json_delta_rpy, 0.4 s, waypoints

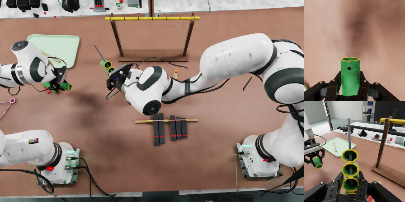R 353 202 267, 70 51 -50, 58 -81 -2, 39. L 386 535 86, -6 -6 -100, -96 29 4, 41. Camera -90 16 1039, 36 1 -93, -3 -100 -2

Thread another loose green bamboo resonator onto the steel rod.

{"right": {"position": {"x": 0.0, "y": -0.1, "z": -0.2}, "grip": 0.00}, "left": {"position": {"x": 37.3, "y": -85.1, "z": 120.1}, "rotation": {"roll": -14.3, "pitch": 3.9, "yaw": -13.7}, "grip": 0.00}}
